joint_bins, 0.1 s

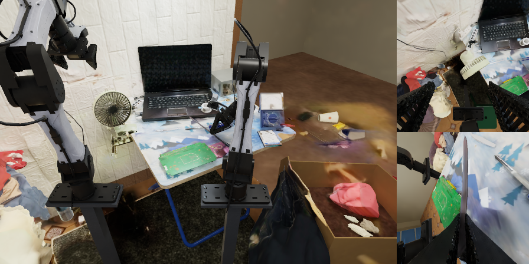R joints -11 122 78 -81 -40 -83, 276 -171 55, -31 71 -63, 73 -25 -64, 11. L joints 11 77 99 -84 6 10, 275 270 317, 47 0 -88, 0 -100 0, 94. Camera -518 -122 625, 81 1 -59, 1 -100 0

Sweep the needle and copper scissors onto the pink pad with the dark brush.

128 128 128 128 128 128 0 128 128 128 128 128 128 255
